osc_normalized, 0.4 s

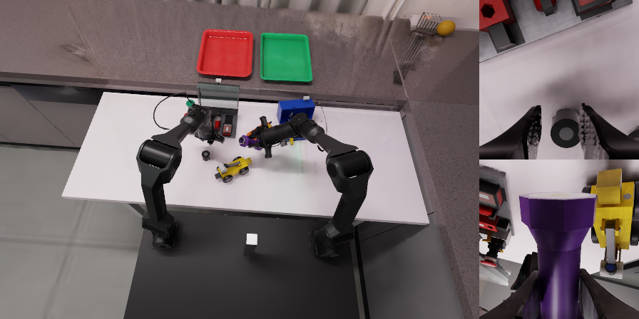R 339 0 137, 4 75 -66, -96 -16 -23, 30. L 369 177 86, 16 -2 -99, -39 -92 -4, 30. Camera -179 37 995, 46 0 -89, 5 -100 2

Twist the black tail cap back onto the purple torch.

[0.000, 0.000, 0.000, 0.000, 0.000, 0.000, 1.00, -0.085, 0.027, -0.032, 0.017, 0.077, -0.063, 0.40]
